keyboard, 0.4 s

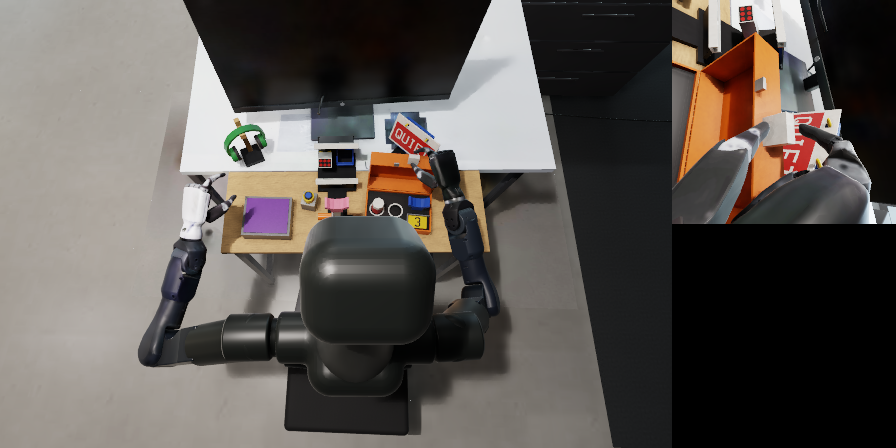R 213 951 514, -62 47 62, 12 -73 67, 29, tips 16 93 171, 17 138 186, 0 92 117, -19 97 119, -36 103 117. L -304 893 403, 69 28 67, -25 -77 58, 58, tips -5 84 166, -4 156 177, 10 97 113, 24 100 112, 41 104 109. Camera 1138, -1 95 31, 100 1 0

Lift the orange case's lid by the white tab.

R> w2 z4 L> z3
